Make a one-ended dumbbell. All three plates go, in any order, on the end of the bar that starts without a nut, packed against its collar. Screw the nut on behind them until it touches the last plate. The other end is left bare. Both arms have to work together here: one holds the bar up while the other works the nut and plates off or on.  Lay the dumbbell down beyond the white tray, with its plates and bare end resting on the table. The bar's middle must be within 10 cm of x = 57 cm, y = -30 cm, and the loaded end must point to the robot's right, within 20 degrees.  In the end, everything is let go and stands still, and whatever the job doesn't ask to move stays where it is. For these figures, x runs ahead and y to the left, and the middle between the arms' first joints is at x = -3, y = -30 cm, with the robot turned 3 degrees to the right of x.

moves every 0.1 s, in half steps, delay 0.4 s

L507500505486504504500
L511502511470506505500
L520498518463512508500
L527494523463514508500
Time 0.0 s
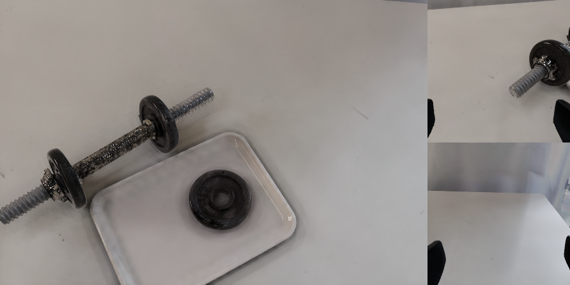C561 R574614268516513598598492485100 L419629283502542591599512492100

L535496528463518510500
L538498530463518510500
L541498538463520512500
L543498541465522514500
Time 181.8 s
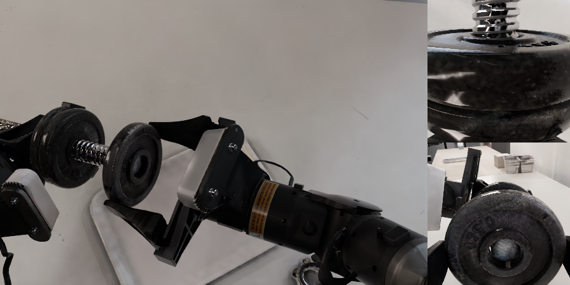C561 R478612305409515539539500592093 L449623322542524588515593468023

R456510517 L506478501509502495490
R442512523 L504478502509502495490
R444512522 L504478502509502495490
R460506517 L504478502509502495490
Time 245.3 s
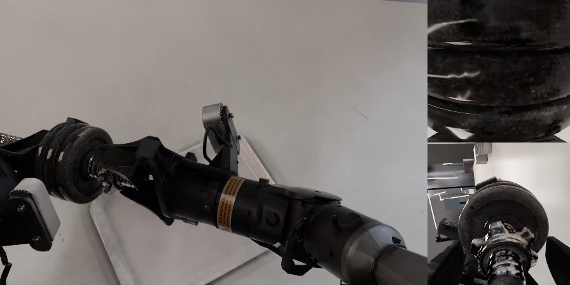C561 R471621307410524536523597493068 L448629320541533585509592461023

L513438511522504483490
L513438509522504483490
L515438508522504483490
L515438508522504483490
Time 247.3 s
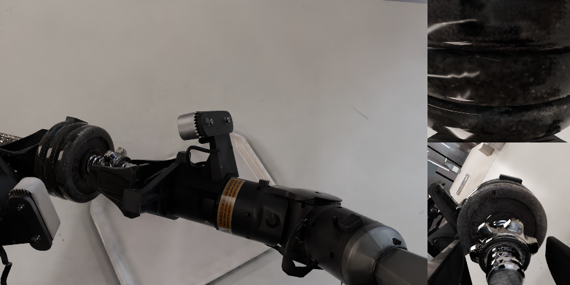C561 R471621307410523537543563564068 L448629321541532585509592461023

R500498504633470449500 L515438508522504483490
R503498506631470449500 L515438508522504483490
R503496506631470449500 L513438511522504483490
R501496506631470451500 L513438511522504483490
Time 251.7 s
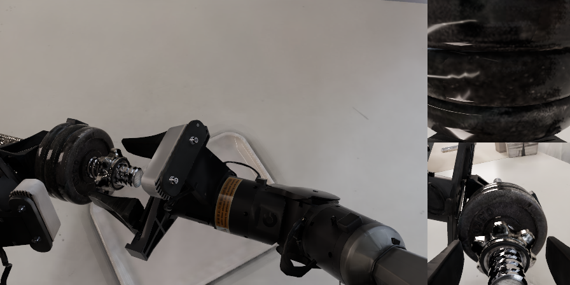C561 R470620307410523536534488593068 L448629320540533585509592461023

R499502506629470449500 L515436510524504481490
R501500508631470451500 L515436510524504483490
R501498508631470451500 L515434510524504483490
R499498508631470451500 L513434511524504483490
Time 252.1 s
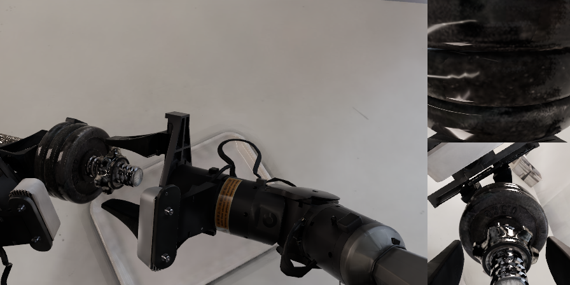C561 R470620306409524535503420560068 L448629320540533586509592461023

R499496508629470451500 L513436511524504481490
R499496510628470453500 L515436510522504481490
R501494512628472453500 L515434510524504481490
R499494510587482470500 L515436510522504481490
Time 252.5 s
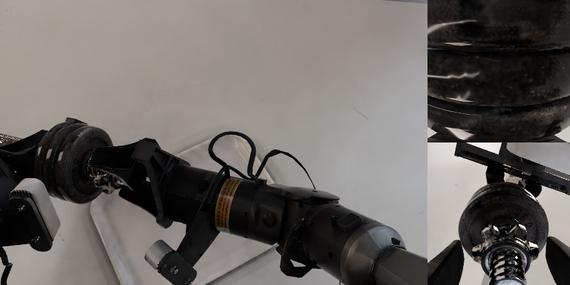C561 R470620306409524534470406487068 L448629320540533586509592461023

R499494510545492487500 L515436510524504481490
R499494510512500499500 L515436510522504481490
R499494508 L515434510524504481490
R499494508 L513436511522504481490
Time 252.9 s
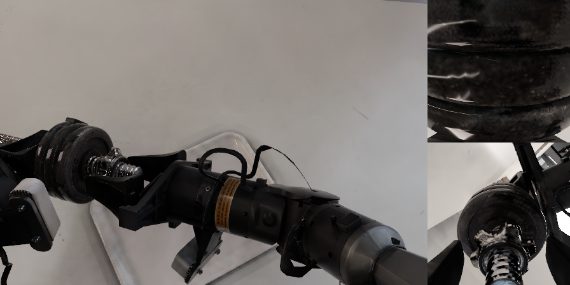C561 R470621306409525534458448426068 L448629320540533586509592461023

R499494510 L513436511524504483490
R499494508 L515436510524504483490
R499496506 L515434510524504483490
L515434510524504481490
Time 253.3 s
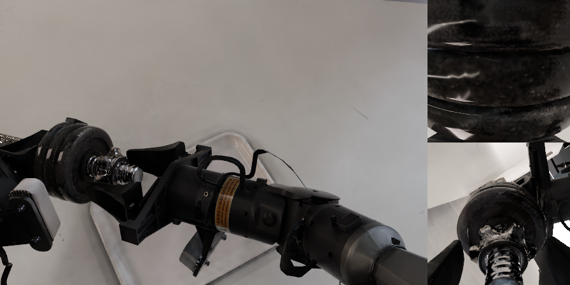C561 R470621306410525534457453422068 L448629320540533586509592461023

L513436511522504481490
L513436511524504481490
L515436510522504481490
L515434510524504481490
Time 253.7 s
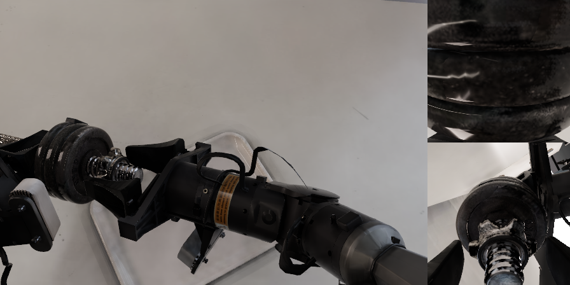C561 R470619307410524535457453423068 L448629320540533585509592461023

L515436510522504483490
L515434510524504483490
L513436511522504481490
R500500500458510517468 L513436511524504481490
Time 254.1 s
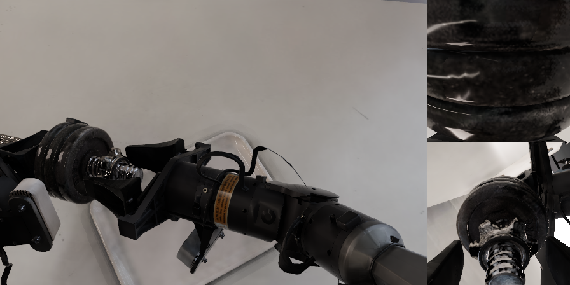C561 R470620307410524535457452423068 L448629320540533585509592461023

R500500500413520534468 L515436510524504481490
R500500500383528548482 L515434510524504483490
R498500498371530551492 L515434510524504483490
R498500498369530551492 L513436511524504483490
R498498498369530553492 L513436511522504481490
R498498498369530553490 L513436511524504481490
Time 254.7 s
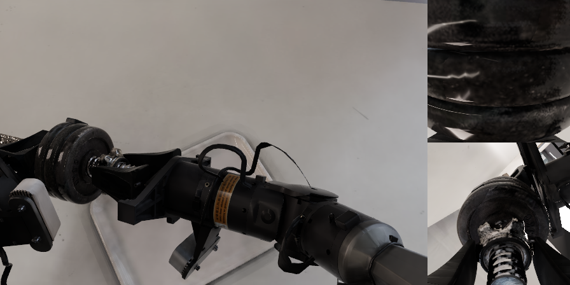C561 R470620308410524535460422451046 L448629320540533585509592461023

R498498496369530551490 L515436510522504481490
R498498496369530553490 L515434510524504483490
R498498496369530553490 L515436510524504483490
R498496496369530553490 L515436510522504483490
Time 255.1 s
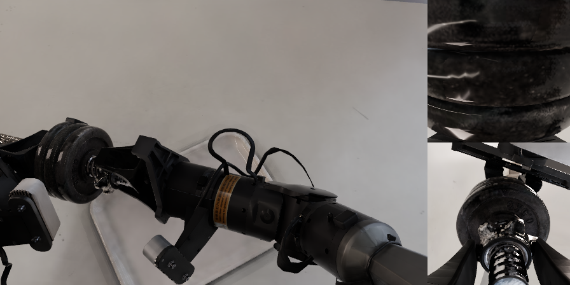C561 R470621308410523536485404525046 L448629320540533585509592461023

R500496496367530553490 L515436510522504483490
R500496498367530553490 L515438510522504481490
R500496498367530553490 L515438510522504481490
R500496498367530553490 L515436510522504481490
